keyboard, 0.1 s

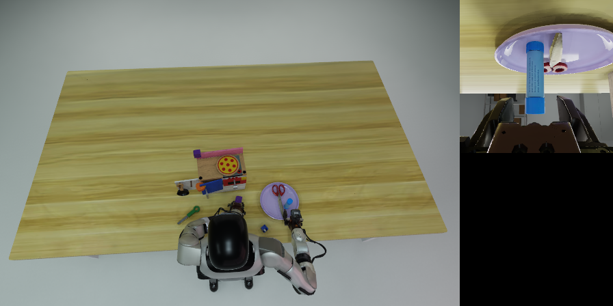R 271 1208 323, -1 51 86, -100 0 -1, 44. L 26 1276 381, 10 77 63, 99 1 -17, 30. Camera 1299, -1 89 46, 100 1 0

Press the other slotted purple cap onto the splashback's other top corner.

R> a15 r16 s8 q3 j4 z2 L> a12 r19 s5 i1 e1 l4 x30
